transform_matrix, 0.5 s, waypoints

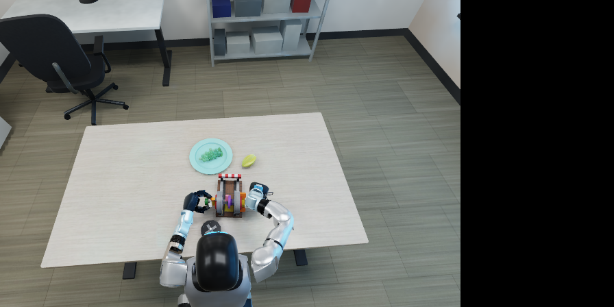R 326 -159 83, -17 54 -82, 93 -20 -32, 31, tips -55 63 113, -52 101 120, -62 49 36. L 344 40 91, 14 -84 -52, 92 -9 38, 26, tips 2 64 123, 2 99 130, 42 42 54. Camera -154 -32 1215, 56 -3 -83, -7 -100 -1
right matrix: 0.336 0.926 -0.170 0.326 0.818 -0.198 0.539 -0.159 0.466 -0.320 -0.825 0.083; gripper: 0.031; thumb: -0.055 0.063 0.113; index: -0.052 0.101 0.120; middle: -0.062 0.049 0.036
left matrix: 0.366 0.921 0.137 0.344 0.530 -0.085 -0.844 0.040 -0.765 0.381 -0.519 0.091; gripper: 0.026; thumb: 0.002 0.064 0.123; index: 0.002 0.099 0.130; middle: 0.042 0.042 0.054

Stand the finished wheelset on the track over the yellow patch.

right matrix: 0.326 0.929 -0.176 0.326 0.817 -0.183 0.547 -0.155 0.477 -0.322 -0.818 0.077; gripper: 0.017; thumb: -0.055 0.062 0.113
left matrix: 0.373 0.918 0.132 0.344 0.527 -0.093 -0.845 0.039 -0.763 0.385 -0.519 0.085; gripper: 0.022; thumb: 0.002 0.064 0.124; index: 0.002 0.100 0.130
